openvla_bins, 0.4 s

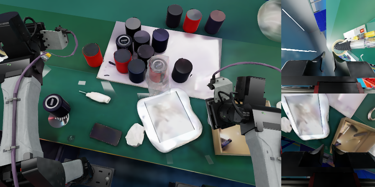R 260 91 650, -12 0 99, 96 -26 11, 29. L -392 -201 582, -39 -62 68, -4 75 66, 26. Camera 797, 0 -39 -92

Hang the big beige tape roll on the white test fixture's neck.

128 128 128 128 128 128 85 143 149 114 147 131 124 125
